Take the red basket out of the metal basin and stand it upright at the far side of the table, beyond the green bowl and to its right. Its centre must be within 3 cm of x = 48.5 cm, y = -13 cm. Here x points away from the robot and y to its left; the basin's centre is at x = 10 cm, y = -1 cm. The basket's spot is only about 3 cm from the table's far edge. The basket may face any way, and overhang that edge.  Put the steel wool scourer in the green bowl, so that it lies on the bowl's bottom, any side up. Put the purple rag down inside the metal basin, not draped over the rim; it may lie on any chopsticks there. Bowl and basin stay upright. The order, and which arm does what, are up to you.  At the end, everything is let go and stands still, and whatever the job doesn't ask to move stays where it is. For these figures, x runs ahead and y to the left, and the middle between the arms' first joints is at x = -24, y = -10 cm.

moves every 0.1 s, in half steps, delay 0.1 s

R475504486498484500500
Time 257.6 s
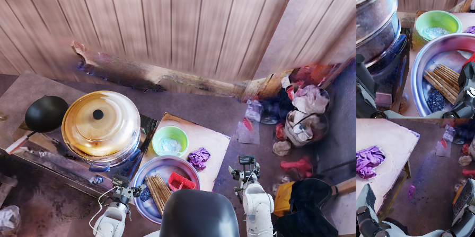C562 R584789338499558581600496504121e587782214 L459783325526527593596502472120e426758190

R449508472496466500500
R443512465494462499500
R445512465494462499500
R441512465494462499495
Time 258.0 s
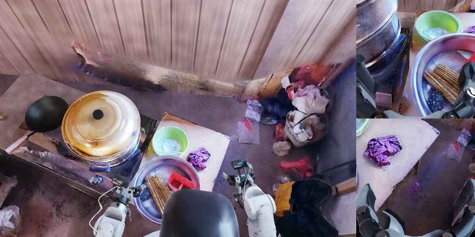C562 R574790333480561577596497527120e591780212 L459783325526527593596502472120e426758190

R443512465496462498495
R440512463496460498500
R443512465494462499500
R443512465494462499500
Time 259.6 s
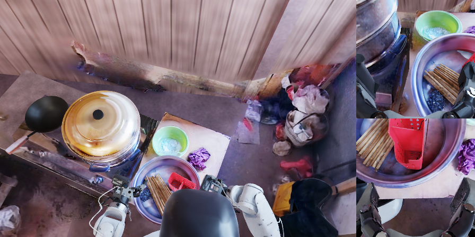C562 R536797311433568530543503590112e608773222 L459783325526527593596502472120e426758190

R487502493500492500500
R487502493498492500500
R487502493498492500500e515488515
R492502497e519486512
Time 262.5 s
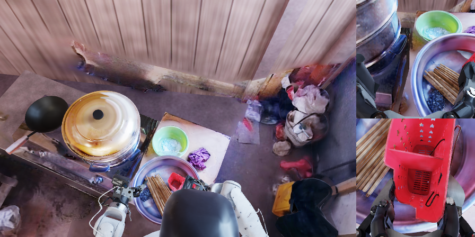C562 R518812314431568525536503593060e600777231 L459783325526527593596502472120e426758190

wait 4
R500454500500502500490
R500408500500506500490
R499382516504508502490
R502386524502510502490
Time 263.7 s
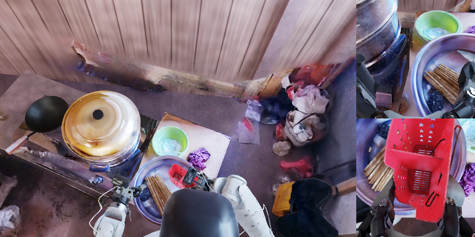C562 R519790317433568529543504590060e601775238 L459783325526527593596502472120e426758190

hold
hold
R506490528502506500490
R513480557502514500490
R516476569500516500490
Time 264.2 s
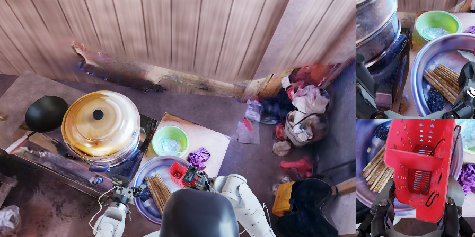C562 R520789320433568531545504589060e602774240 L459783325526527593596502472120e426758190

R518486571500516500490e508480547
R519498573500516500490e512476543
R523508572500514498490
R512504543500508498490
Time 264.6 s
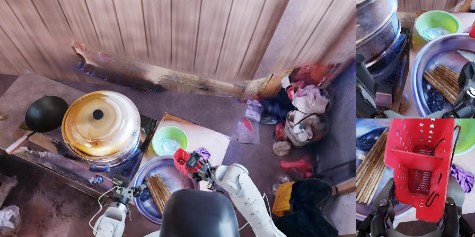C562 R523787335437568538555504583060e601771248 L459783325526527593596502472120e426758190

R510504543500508500490
R514506561500512500490
R519506573500516500490
R510500543500510500490e498486524
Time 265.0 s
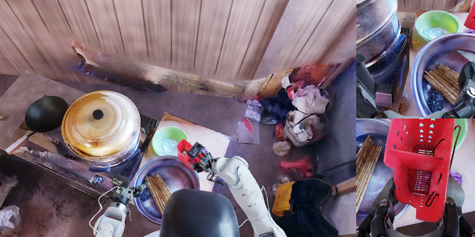C562 R526788346441568543562504579060e599770253 L459783325526527593596502472120e426758190

R510502543500510500490e498486524
R516506561500512498490
R519506573500514500490
R510502543500508500490
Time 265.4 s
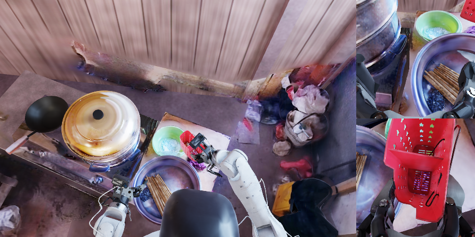C562 R529789357445568548568504573060e597768259 L459783325526527593596502472120e426758190

R510504543500510500490
R514506561500514500490
R518506571500516500490
R510502543500508500490
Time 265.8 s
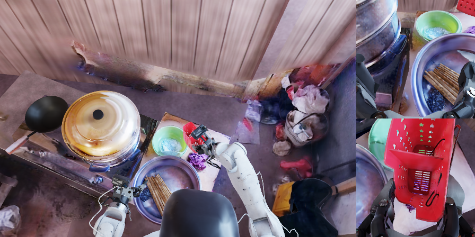C562 R532790368449568553574504567060e593765264 L459783325526527593596502472120e426758190

R510502543500508500490
R513504559500512500490
R518504571500516500490
R510502543500510500490
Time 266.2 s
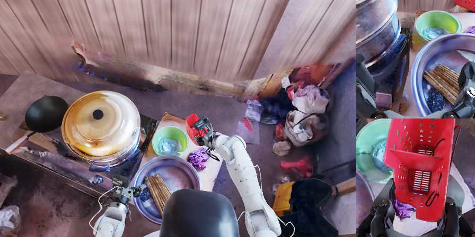C562 R535790379453568557579504561060e589762270 L459783325526527593596502472120e426758190

R508514541500508500490
R511526555500512500490
R516530563498514498490
R512544547498512498490
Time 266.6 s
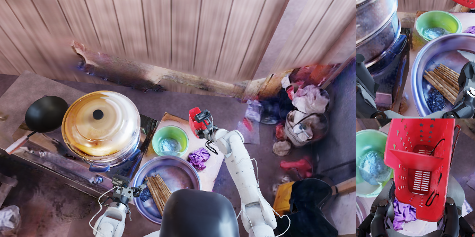C562 R537794390458568561584503554060e584758276 L459783325526527593596502472120e426758190

R507558534498510500490
R506566522498510500490
R503542512
R500534504
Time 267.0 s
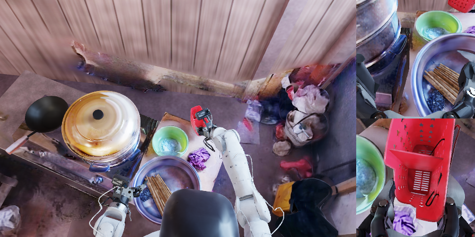C562 R539804397463568563588504548060e579754280 L459783325526527593596502472120e426758190

R498534504500502500490
R500538500
R498530500
R500522500
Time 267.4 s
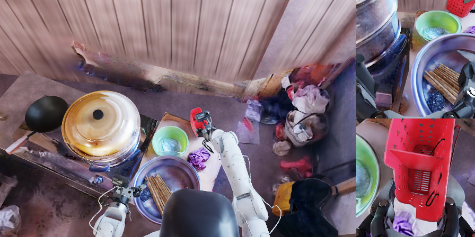C562 R539811398464568564589504546060e576753281 L459783325526527593596502472120e426758190

R498518500500502498490
R500516500
R496514498
R498514500
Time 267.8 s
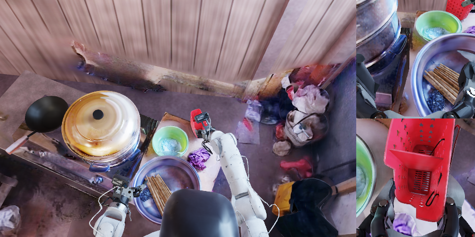C562 R539814398465568564589503545060e574753282 L459783325526527593596502472120e426758190

R498514500
R500510500
R500506498
hold
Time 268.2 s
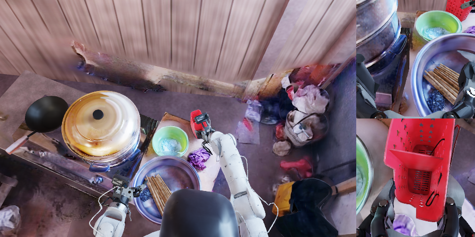C562 R540817398465568564589503545060e573752282 L459783325526527593596502472120e426758190

hold
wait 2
R498502500498500500530
R498500500500500500530
R500498500500500500525
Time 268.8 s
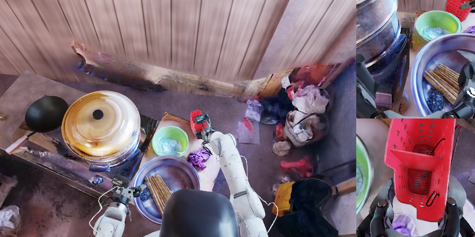C562 R539817398465568564589503545073e573751282 L459783325526527593596502472120e426758190

R500500500500500500507
hold
hold
hold
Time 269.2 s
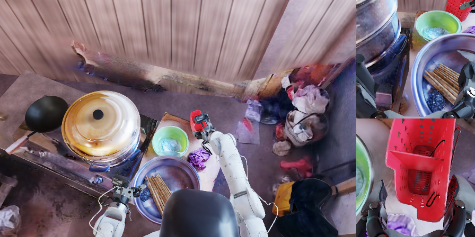C562 R539817398465568564589503545088e574753281 L459783325526527593596502472120e426758190

R514476477500502500512
R517468468500502500512
R527450447500500502508
R518458434494516501508
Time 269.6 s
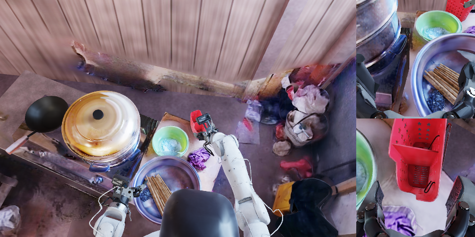C562 R542812393466569564590503544100e579758277 L459783325526527593596502472120e426758190

R510468433492530501506
R484494437488532501506
R485504449488534499500
R480508454488534501500
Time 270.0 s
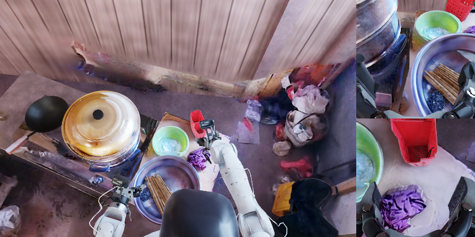C562 R544807381481574565597505523107e584767267 L459783325526527593596502472120e426758190

R478508456486534501500
R480508456486534499505
R480506456488534499505
R480508456488534501505
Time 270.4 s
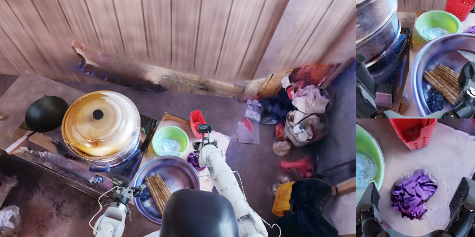C562 R542808372499580560600505495111e578769265 L459783325526527593596502472120e426758190

R480508456486534501500
R486504473492518501500
R486502481494514499500e461506493
R494504474492522499500e451508490
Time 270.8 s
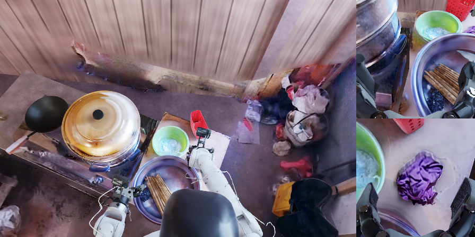C562 R540809365511584554597504475114e573770265 L459783325526527593596502472120e426758190

R481510470490522503500
R492508483494512503500
R495506486496510500505
R497504484494512501505e459506488
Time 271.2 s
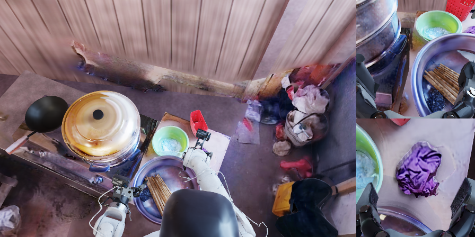C562 R538811360518586547592502461116e565771264 L459783325526527593596502472120e426758190

R493504485494510501500e448506485
R488510481494512505500
R494508482494512501500
R495506484494512501500e442500483
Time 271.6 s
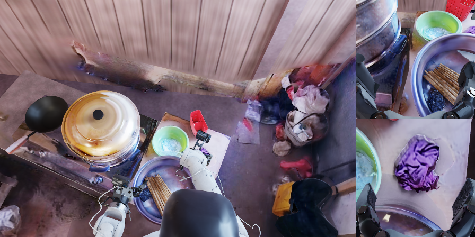C562 R537811358522587544589501455119e559771262 L459783325526527593596502472120e426758190

R493506489496508502500
R493510491496504504500
R502506496e490500495
Re490500497
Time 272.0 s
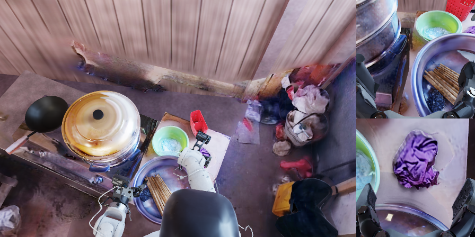C562 R537811357523588541587500451119e553771260 L459783325526527593596502472120e426758190

R498502498
hold
hold
R502532504492502505500
R505562508485502507500
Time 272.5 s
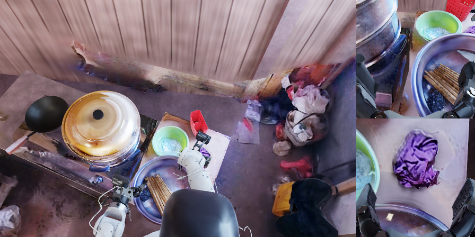C562 R536812357522589540587501451119e551771260 L459783325526527593596502472120e426758190

R506552503486502505500
R505548506489502507500e479482514
R503554508487502509500e480478520
R500552502485504509500
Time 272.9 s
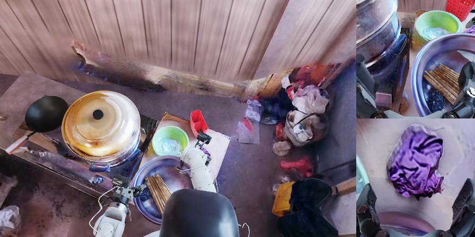C562 R537823358518593532587500450119e550768264 L459783325526527593596502472120e426758190

R504540504488502505500
R503532506492502505500
R502530504492502505500
R500524504494502505500
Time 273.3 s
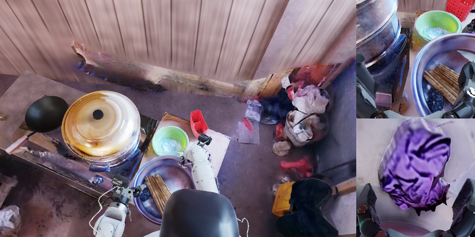C562 R538832359515596525586500449119e549764268 L459783325526527593596502472120e426758190

R500518502496502502500
R500516502496500502500
R500514502496500502500
R502508502
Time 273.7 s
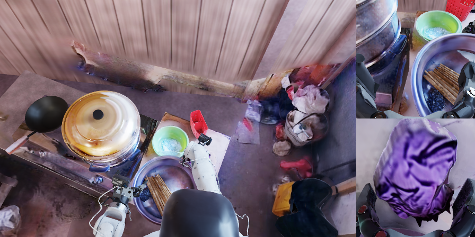C562 R538836360513597522585500448119e549761271 L459783325526527593596502472120e426758190

R500502500498500500471
R498500500498500500471
R498500498500500502477
R500502498500500502478
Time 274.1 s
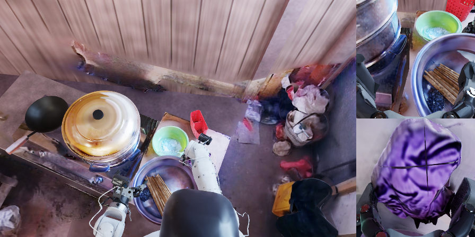C562 R538836360513597521586500448111e549760273 L459783325526527593596502472120e426758190

R502504496498500500481
R502506496498500500495
R502506496
R502506496
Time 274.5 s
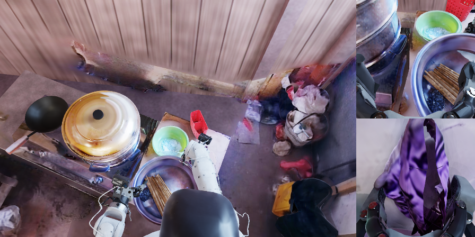C562 R538836360512597521586500448091e549760272 L459783325526527593596502472120e426758190

R501506494
R501500494498502500474
R501492494498502500474
R502496496498500500460
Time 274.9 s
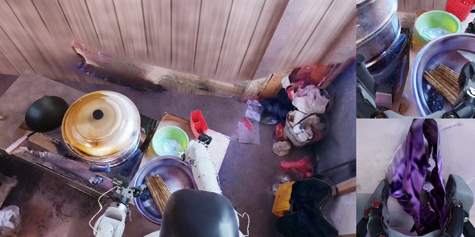C562 R538835360512597521585500448075e549760272 L459783325526527593596502472120e426758190

R502502498500500500460
R502502498500500500460
R502504498500500500460
R504504498500500500460
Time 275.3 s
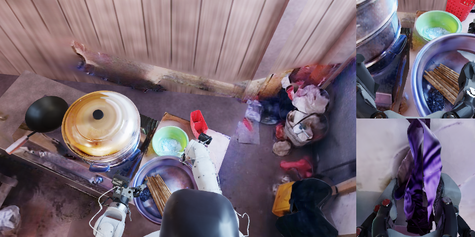C562 R538834360512597521585500448051e549760272 L459783325526527593596502472120e426758190

R502502498500500500460
R502502496
R502504496
R502504498
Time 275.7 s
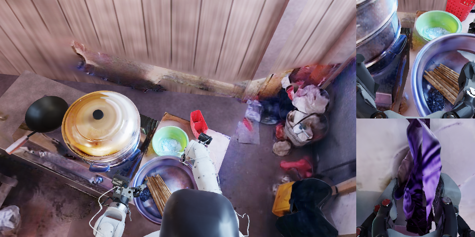C562 R538834360512597521586501448051e549761272 L459783325526527593596502472120e426758190

R502504498
R502504498
R502504498
R502504498
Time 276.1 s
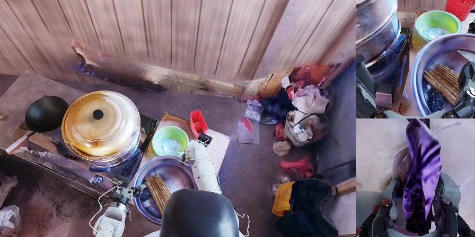C562 R538834360512597521586501448051e549761272 L459783325526527593596502472120e426758190

R502502498
R502502496
R502502498
R502504498
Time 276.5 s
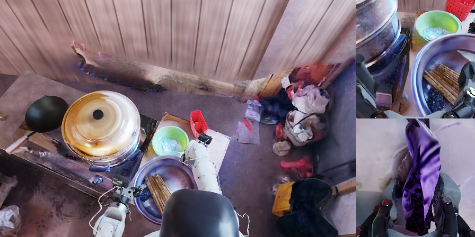C562 R538834360512597521586501448050e549761271 L459783325526527593596502472120e426758190

R502504498
R502502498
R502502498
R502502498
R502502498
R502502498
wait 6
R500482498504486500490
R500460500510470499490
R498446504516464499490
R497444506516464499490
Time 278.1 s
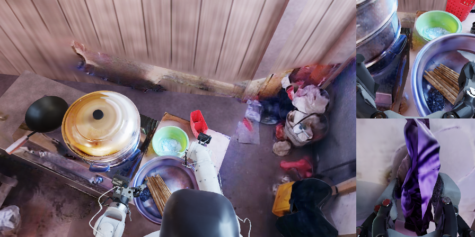C562 R538830359509596526592502461050e552765268 L459783325526527593596502472120e426758190

R496444504516466499490
R497442506516466499490e543522482
R496444504516464499490e547518488
R503444506516464497490
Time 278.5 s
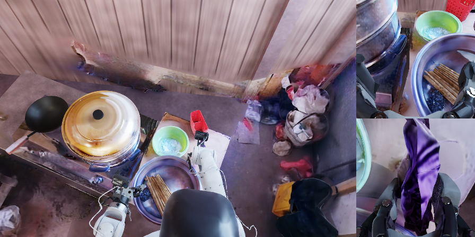C562 R538820360501593537599504487050e557771262 L459783325526527593596502472120e426758190

R498464504510480499490
R498484504504496502490
R494494503
R496494504
